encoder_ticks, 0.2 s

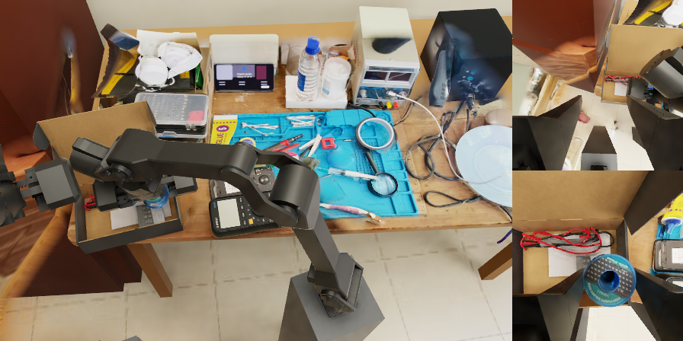R joints 50 112 93 -60 19 55, 306 52 98, 37 -7 -93, -12 -99 3, 50. L joints -4 62 89 -80 -3 -3, 233 224 313, 61 1 -79, 1 -100 0, 55. Camera -179 10 859, 51 -19 -84, -36 -93 0
2620,3321,3101,1368,2264,2676,50,2004,2753,3066,1142,2016,2008,55

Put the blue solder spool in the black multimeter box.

2660,3417,3242,1338,2259,2677,9,2004,2753,3066,1142,2016,2008,56
